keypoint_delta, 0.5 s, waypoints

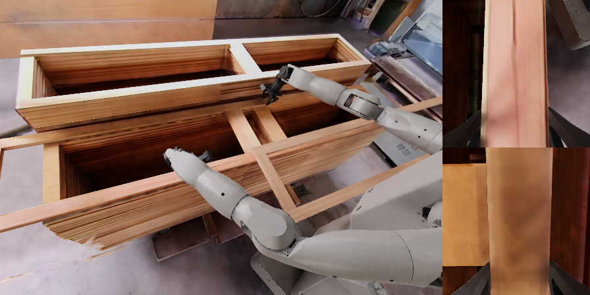R 438 886 991, -28 95 -13, -37 2 93, 50. L 49 884 460, 48 85 19, 37 0 -93, 57. Base. Camera 1775, 14 82 56, 99 -17 0

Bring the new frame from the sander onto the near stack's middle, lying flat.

R490475510509500476491500524 L485470505512500469488500531 B500500500
